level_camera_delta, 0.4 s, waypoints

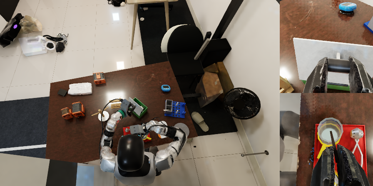R -47 1002 208, -69 71 -15, -16 6 99, 3. L -62 982 402, 62 41 67, 73 0 -68, 28. Camera 1135, -1 89 46, 100 1 0

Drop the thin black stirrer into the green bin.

R519452502479526511497 L500500500500500500494
